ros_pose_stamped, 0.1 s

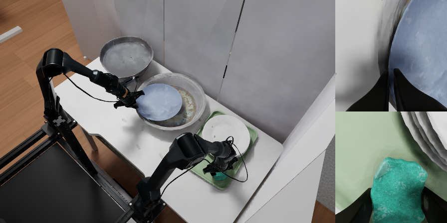R 319 -436 19, 0 0 -100, 88 -47 0, 56. L 300 74 87, 34 -21 -92, 76 -51 40, 6. Camera -173 -561 1198, 42 37 -83, 66 -75 0
right_pose: {position: {x: 0.3189, y: -0.4359, z: 0.0185}, orientation: {x: 0.858, y: 0.513, z: -0.001, w: 0.000}}
right_gripper: {position: 0.0562}
left_pose: {position: {x: 0.3004, y: 0.0737, z: 0.0874}, orientation: {x: 0.863, y: 0.463, z: 0.100, w: 0.176}}
left_gripper: {position: 0.0059}

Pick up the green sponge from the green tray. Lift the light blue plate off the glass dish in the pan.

right_gripper: {position: 0.0405}
left_pose: {position: {x: 0.2976, y: 0.0755, z: 0.0846}, orientation: {x: 0.865, y: 0.462, z: 0.099, w: 0.168}}
left_gripper: {position: 0.0000}
